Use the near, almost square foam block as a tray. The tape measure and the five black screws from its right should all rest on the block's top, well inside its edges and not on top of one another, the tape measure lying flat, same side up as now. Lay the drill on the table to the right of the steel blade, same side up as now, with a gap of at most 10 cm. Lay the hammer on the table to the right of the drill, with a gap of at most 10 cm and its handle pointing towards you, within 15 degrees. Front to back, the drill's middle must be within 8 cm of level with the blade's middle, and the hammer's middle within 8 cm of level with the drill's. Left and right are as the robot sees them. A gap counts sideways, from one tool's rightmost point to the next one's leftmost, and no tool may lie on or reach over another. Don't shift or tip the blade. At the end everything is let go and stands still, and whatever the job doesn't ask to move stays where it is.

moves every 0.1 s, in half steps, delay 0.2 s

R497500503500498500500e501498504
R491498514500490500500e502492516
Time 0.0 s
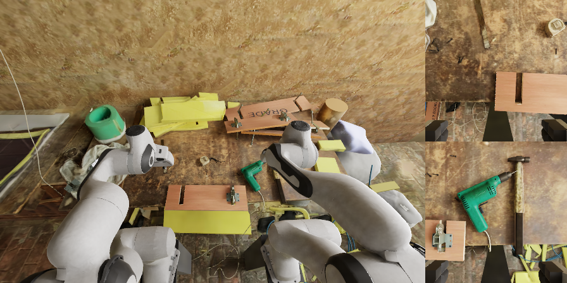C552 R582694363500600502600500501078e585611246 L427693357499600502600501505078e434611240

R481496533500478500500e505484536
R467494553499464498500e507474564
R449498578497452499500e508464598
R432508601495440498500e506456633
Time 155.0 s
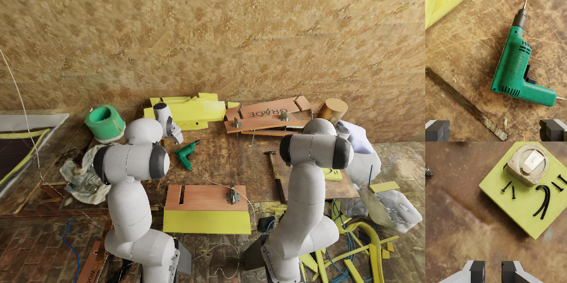C552 R664740397500600500558500419014e586625335 L430724426500600501583500444076e437618320

L474490489498492501500
L476490488498492501500
L476488488498492501500
L481490490498492501500
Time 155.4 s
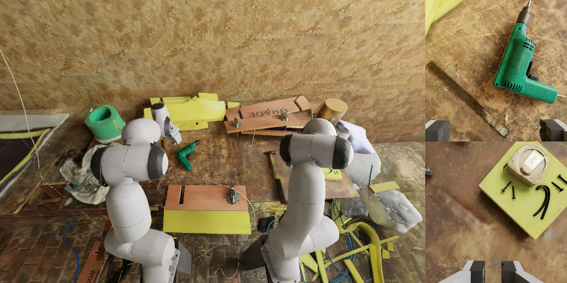C552 R664740397500600500558500419014e586625335 L428723425500600501584500446076e436617319

L486492492496494501500
L489494494
L492496497
L492496497
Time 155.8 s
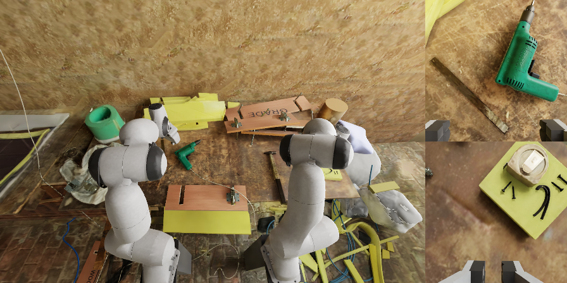C552 R664740397500600500558500419014e586625335 L426722424501600501585500448076e435616318

L492496497
L493496498
L494496500
L496496501
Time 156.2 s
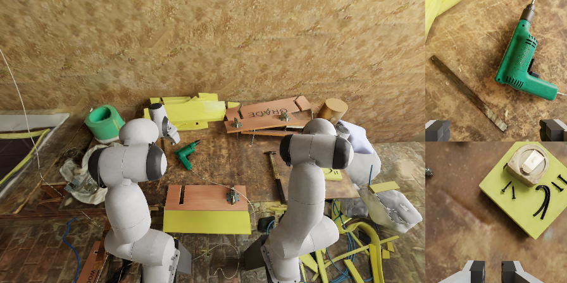C552 R664740397500600500558500419014e586625335 L426722424501600500586499449076e435616318

hold
L501500504
L501500504
L501500504
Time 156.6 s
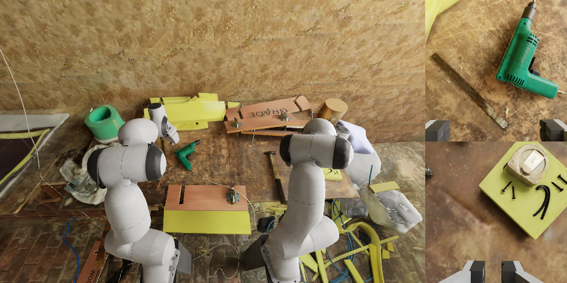C552 R664740397500600500558500419014e586625335 L425721423500600499586500449076e435616318

L501502504
L501502504
L501502504
L501504502
L499504503
L499504503
L499504503
L499504503
L499504503
R473500497500494500510 L501504502
R449500496500488500510 L501504502
R422500493500476500506
R402498486500466500500
R394494481502460499500
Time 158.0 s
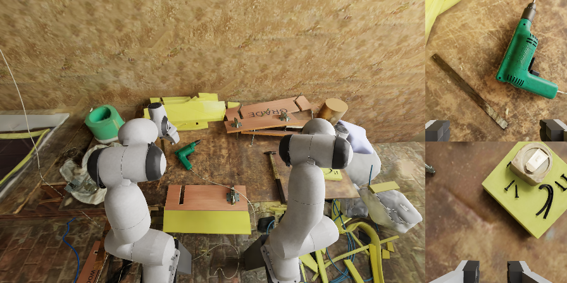C552 R660741398499600499561500421024e584624335 L425721424500600499586500449076e435616318

R394488475502458499500
R394484470503458501500
R396482469504458500500
R396482469504456500500
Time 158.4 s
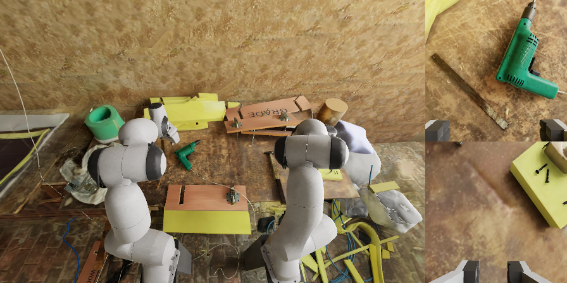C552 R646742398500600498575499434024e579622332 L425722424500600499586500449076e435616318

R396484469504456500500
R394486470504456500500
R394486470504456500500
R395486472505456502500
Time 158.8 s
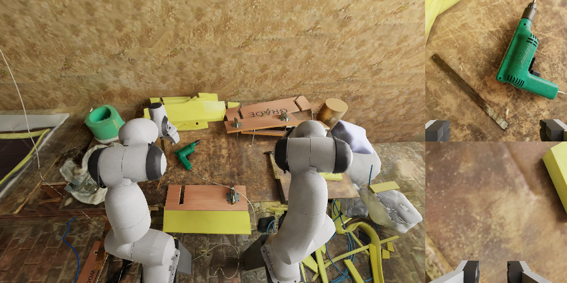C552 R633742397500600497587499450024e577617325 L425722424500600499586500449076e435616318

R395486472505454502500
R396486474505454502500
R394488475507454502500
R392488475508454503500
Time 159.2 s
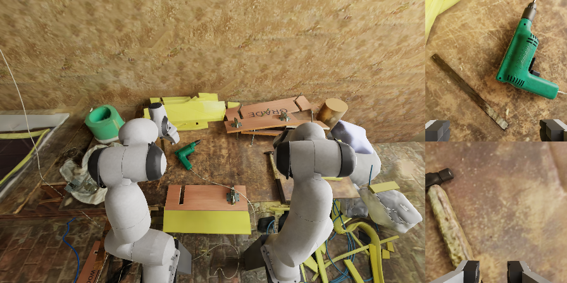C552 R618742395501600497596498471024e575614319 L425722424500600499586500449076e435616318

R390488476508454503500
R392490475506454504500
R392490475506454504500
R394498476506454504500
